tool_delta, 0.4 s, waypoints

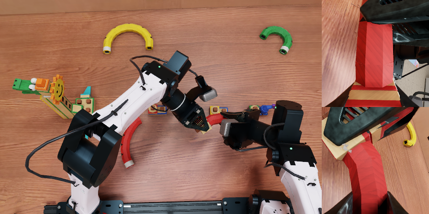R 172 755 236, -68 52 51, 12 -62 78, 29. L 110 753 215, 69 58 -43, 24 -75 -62, 31. Camera 908, -1 94 34, 100 1 0

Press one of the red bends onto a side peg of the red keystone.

R528479504508515500471 L522521488496506508469
